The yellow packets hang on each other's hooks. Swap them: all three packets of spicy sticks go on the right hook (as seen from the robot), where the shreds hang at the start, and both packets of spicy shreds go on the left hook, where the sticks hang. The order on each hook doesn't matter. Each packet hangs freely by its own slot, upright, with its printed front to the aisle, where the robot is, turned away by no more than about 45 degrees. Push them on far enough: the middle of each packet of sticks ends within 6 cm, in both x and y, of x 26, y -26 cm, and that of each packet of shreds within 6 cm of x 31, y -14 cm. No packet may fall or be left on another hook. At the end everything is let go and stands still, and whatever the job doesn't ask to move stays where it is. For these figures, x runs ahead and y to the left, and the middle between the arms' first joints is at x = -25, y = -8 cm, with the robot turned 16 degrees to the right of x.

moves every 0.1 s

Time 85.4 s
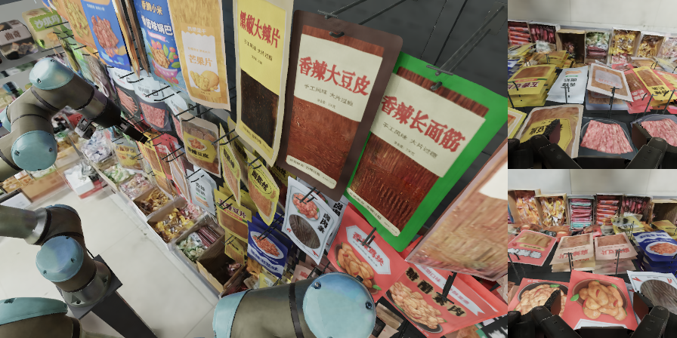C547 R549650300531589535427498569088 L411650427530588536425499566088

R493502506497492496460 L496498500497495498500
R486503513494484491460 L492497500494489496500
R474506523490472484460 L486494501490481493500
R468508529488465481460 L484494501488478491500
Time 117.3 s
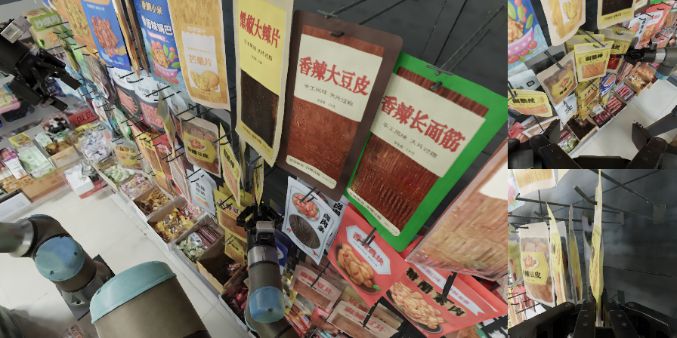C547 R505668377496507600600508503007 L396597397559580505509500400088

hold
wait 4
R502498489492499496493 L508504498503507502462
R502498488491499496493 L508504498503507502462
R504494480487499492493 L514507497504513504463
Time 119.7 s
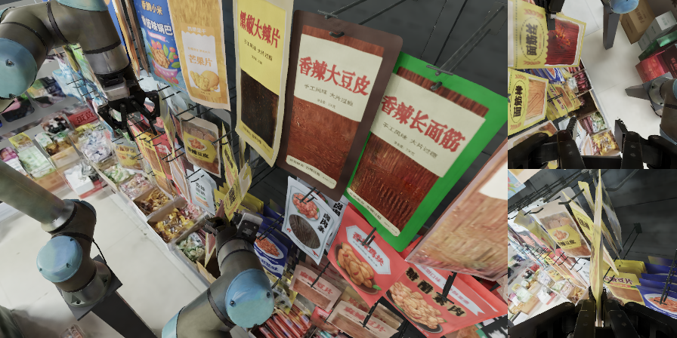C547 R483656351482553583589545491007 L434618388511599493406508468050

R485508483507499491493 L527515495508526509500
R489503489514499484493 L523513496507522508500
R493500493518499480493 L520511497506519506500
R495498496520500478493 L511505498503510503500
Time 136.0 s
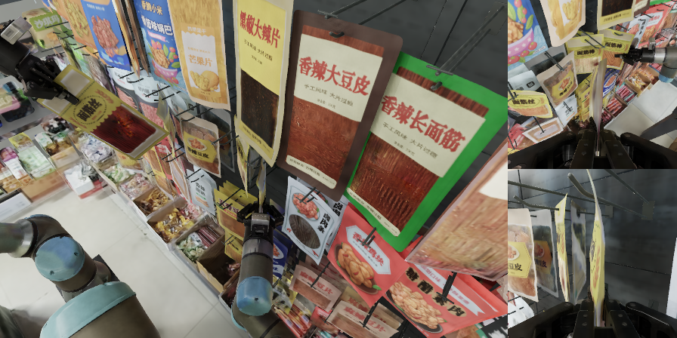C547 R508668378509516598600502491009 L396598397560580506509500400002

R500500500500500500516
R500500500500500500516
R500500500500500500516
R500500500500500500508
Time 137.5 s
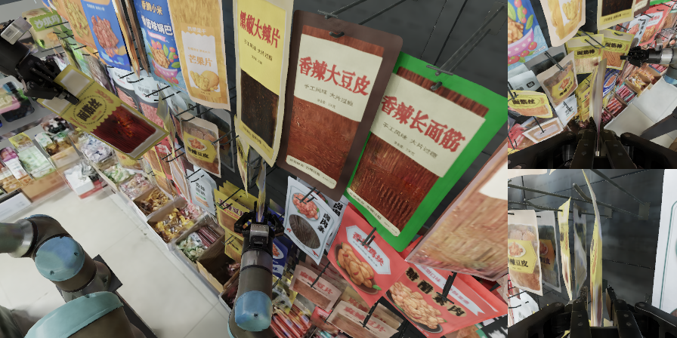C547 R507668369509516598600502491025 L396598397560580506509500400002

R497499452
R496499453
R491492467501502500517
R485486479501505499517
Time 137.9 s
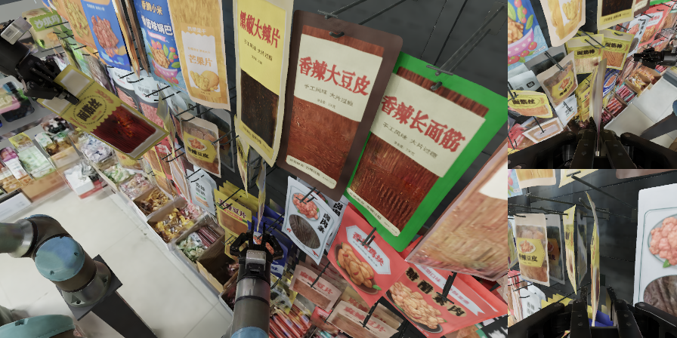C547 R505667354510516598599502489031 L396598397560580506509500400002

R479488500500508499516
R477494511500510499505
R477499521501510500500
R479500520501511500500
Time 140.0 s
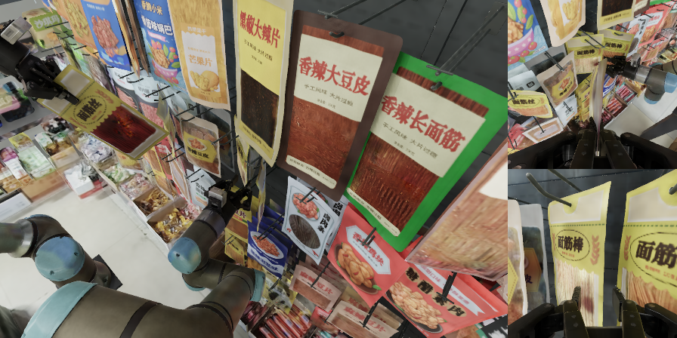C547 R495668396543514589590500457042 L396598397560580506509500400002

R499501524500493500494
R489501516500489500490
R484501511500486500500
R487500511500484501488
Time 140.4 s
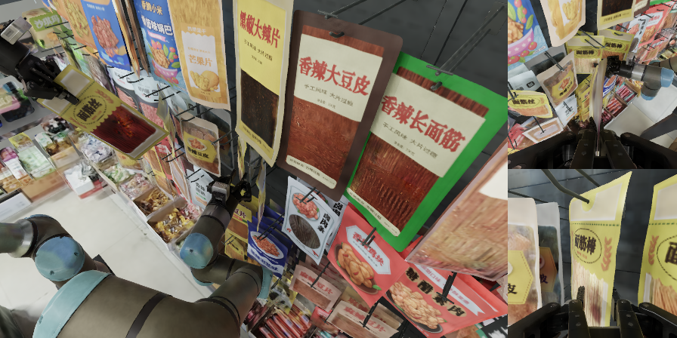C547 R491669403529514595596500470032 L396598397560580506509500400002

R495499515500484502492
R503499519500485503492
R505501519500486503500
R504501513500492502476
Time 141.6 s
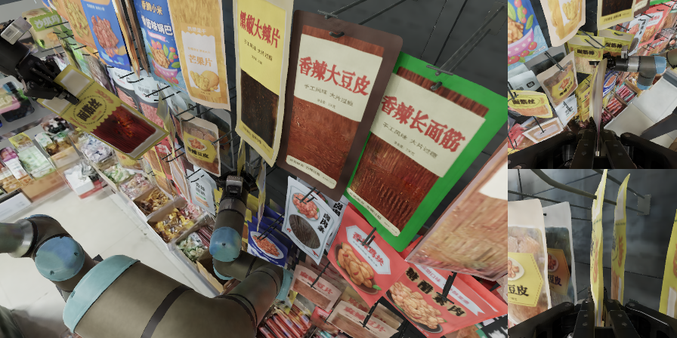C547 R492669409510514598599504489008 L396598397560580506509500400002

hold
R499498499500497500492
R500496497500494500492
R496496490500493499492
R492497485500493498492
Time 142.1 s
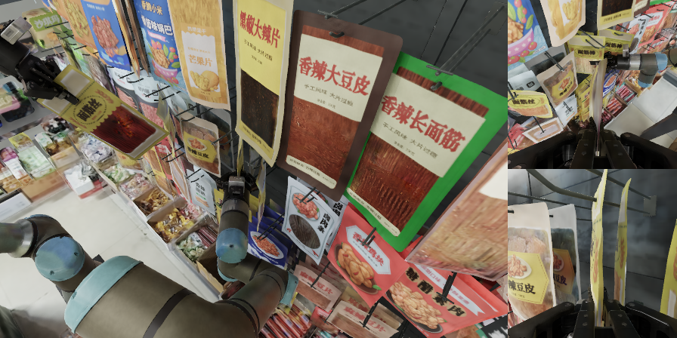C547 R490668407503515599600503496008 L396598397560580506509500400002

R488499482500494498492
R489498482501494498492
R487499482501496498492
R487498482501497498492
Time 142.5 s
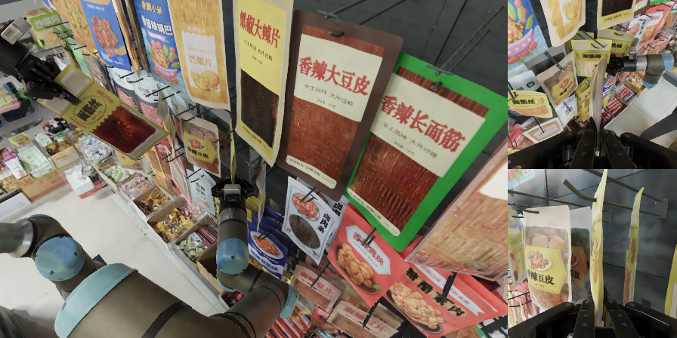C547 R486668402497514599600501503008 L396598397560580506509500400002

R492499489
R497498495
hold
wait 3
R491498492493500507492
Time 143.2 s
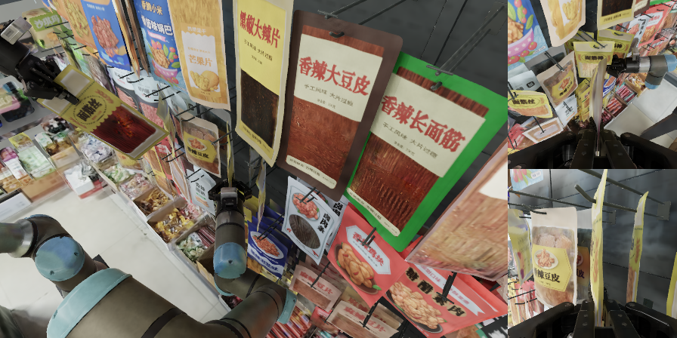C547 R484667399496514599600500504008 L396598397560580506509500400002

R481497484487499515492
R473492478484498521492
R473491479485497521492
R473488482487498523492
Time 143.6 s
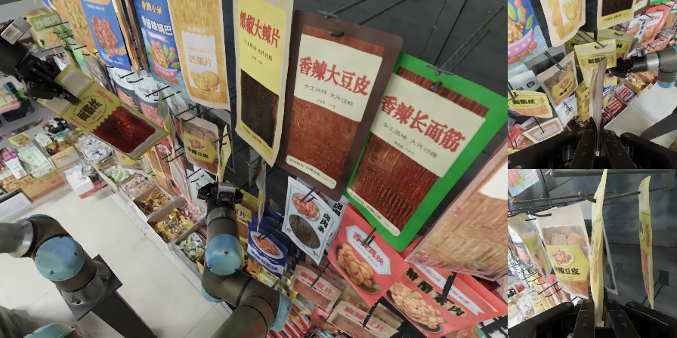C547 R476665393489529595597523504008 L396598397560580506509500400002

R473487485489499524492
R473483489492501525492
R473482491493502525492
R474480493494504525492
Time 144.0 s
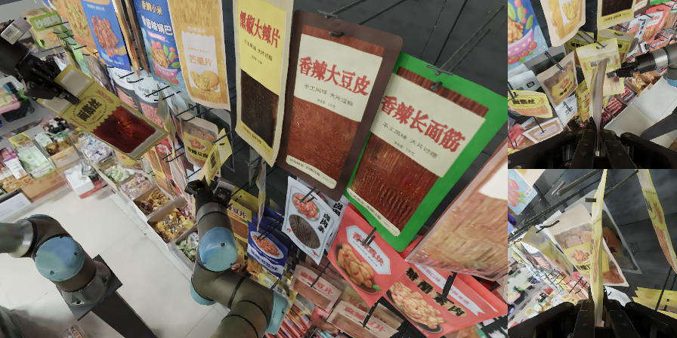C547 R465659387478535591583556498008 L396598397560580506509500400002

R475478494495504526492
R475475495496505525492
R476474496496506525492
R483481498497504515492
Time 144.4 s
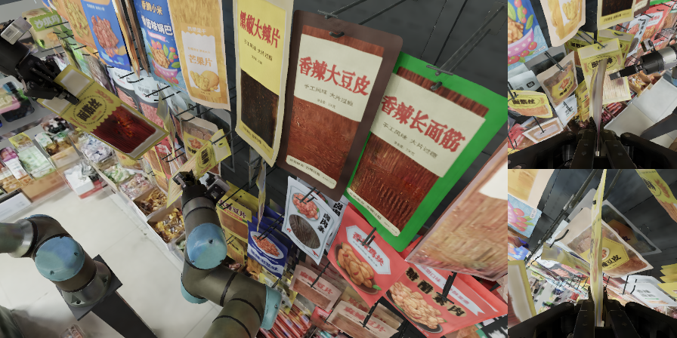C547 R457651386474533591561579490008 L396598397560580506509500400002

R491489500499502506492
R492498497
R489500493
R482503486
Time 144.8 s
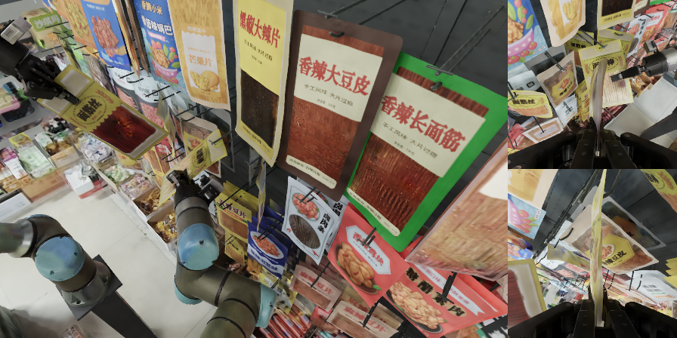C547 R453649384474532591559580489008 L396598397560580506509500400002

R479504483
R484511473501499495492
R493517467503498489492
R514521462504499480492
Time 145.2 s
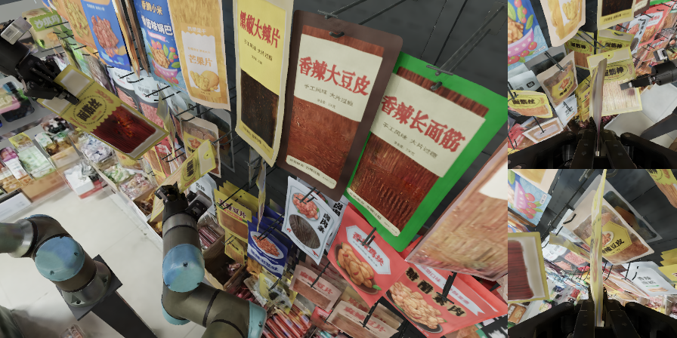C547 R449654374475533591566575491008 L396598397560580506509500400002

R529522463505499475492
R546520467504500472492
R550519471504500472492
R555513476503502472492
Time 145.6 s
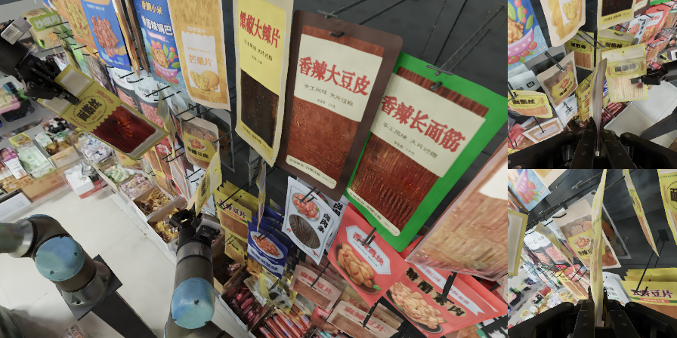C547 R465661362487535593588548494008 L396598397560580506509500400002

R556510478502504473492
R554504485501504477492
R550502491501504480492
R539499506500502489492
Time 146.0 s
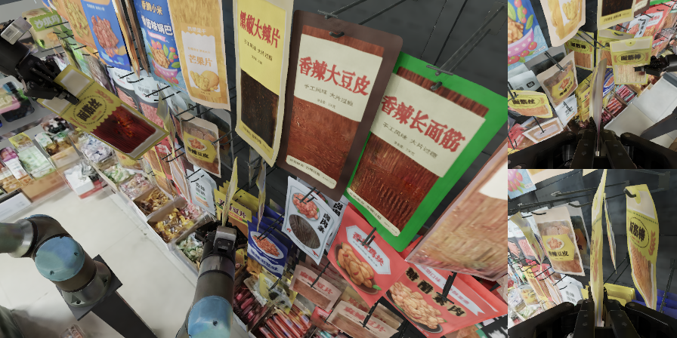C547 R482663357501535594597523491008 L396598397560580506509500400002

R530498518500502495492
R522497523
R517498519
R509499510
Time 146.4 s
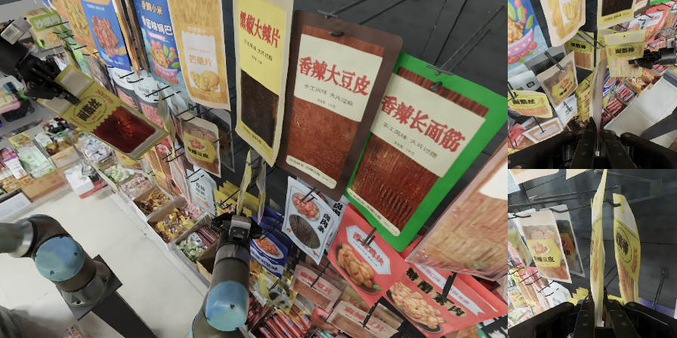C547 R492662364504535594598519489008 L396598397560580506509500400002

R503499505
hold
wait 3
R502500502
R503500503
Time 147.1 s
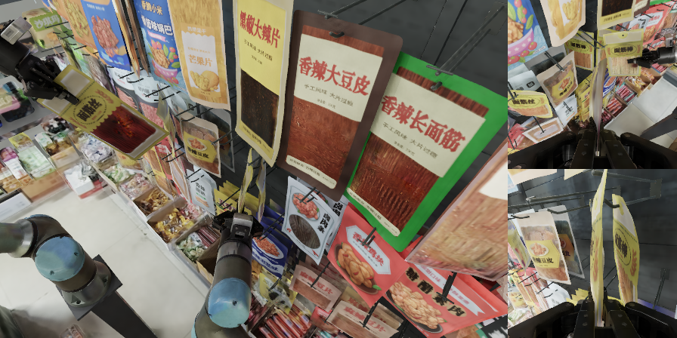C547 R493662365504535594598519489008 L396598397560580506509500400002

R504500502
R505500500
R506501500
R506501500
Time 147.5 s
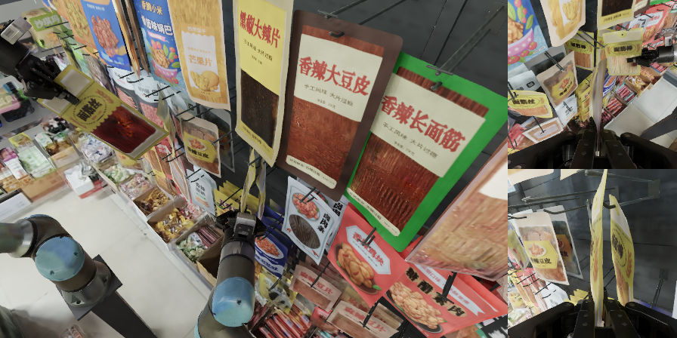C547 R495662365504535594598519489008 L396598397560580506509500400002

R505501500
R504501500
R506505506502500499492
R509509511504500497492
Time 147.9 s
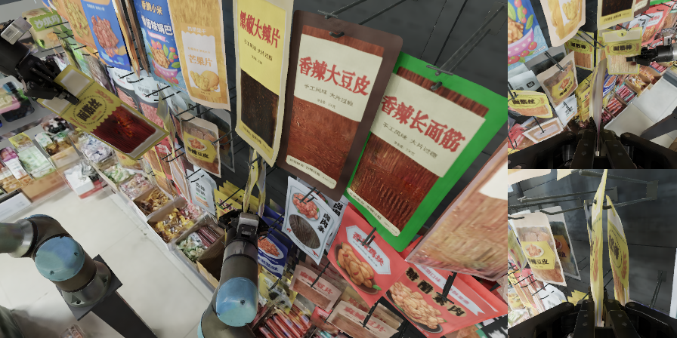C547 R497663366504533594598518489008 L396598397560580506509500400002

R513513516507499494492
R516514517510499491492
R519512519512498489492
R521510520512497488492
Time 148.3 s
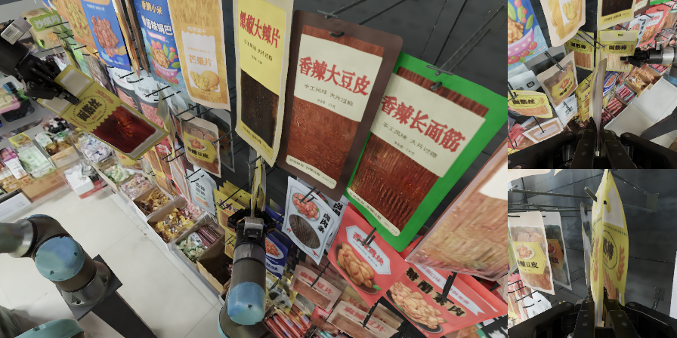C547 R502667372506522597599509492008 L396598397560580506509500400002

R518505518508499491492
R514503516505503495492
R507501508502503499492
R503501504
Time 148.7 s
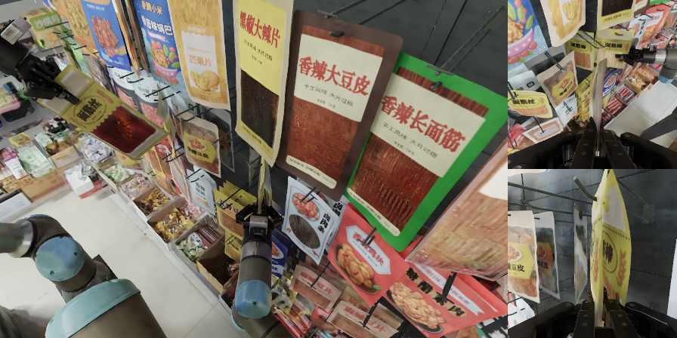C547 R507668377509514599600501491008 L396598397560580506509500400002

hold
hold
hold
hold
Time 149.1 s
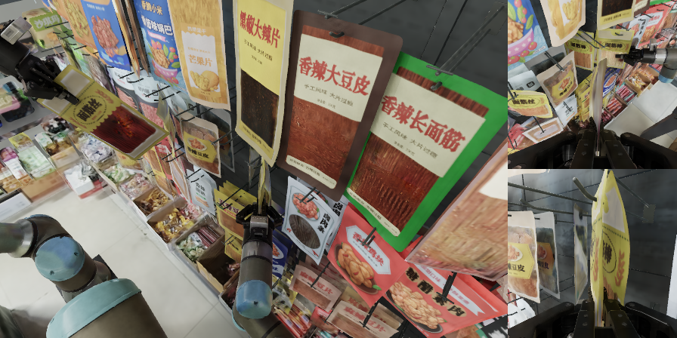C547 R507668377508514599600501492008 L396598397560580506509500400002

R500501500500500500517
R500500500500500500517
R500500500500500500517
R500500500500500500509
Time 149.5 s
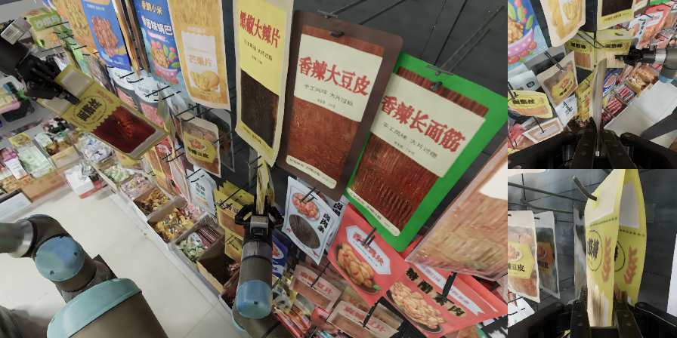C547 R507668377508514599600501492025 L396598397560580506509500400002

hold
hold
hold
hold
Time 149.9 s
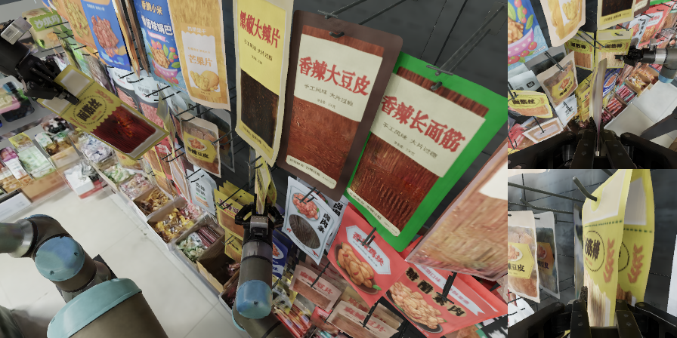C547 R507668377508514599600501492025 L396598397560580506509500400002

hold
hold
hold
R499500488
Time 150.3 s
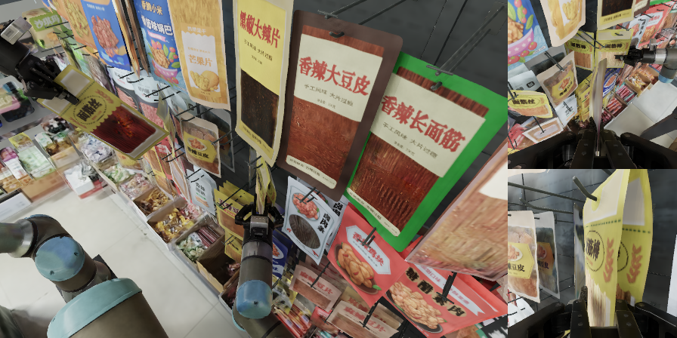C547 R507668377508514599600501492025 L396598397560580506509500400002

R498500476
R497500462
R497500457
R497499454
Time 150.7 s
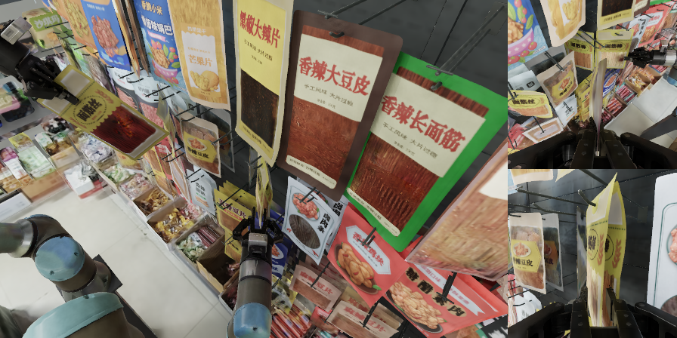C547 R506668366508514599600501492025 L396598397560580506509500400002

R497499454
R495493462
R494488470
R489482483500502499517
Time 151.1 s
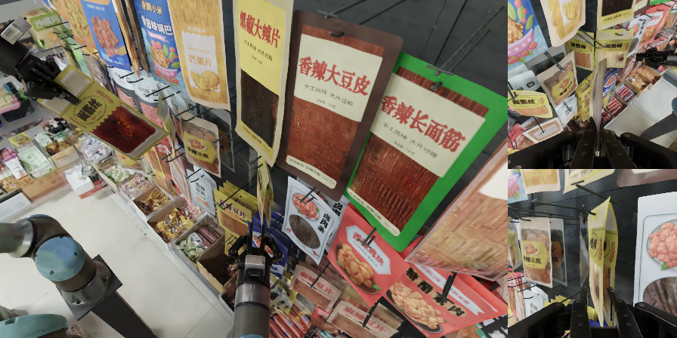C547 R504665351508514599600501491025 L396598397560580506509500400002

R484480490500504499517
R480486504500507500517
R478492512500509500505
R479499518500509500500
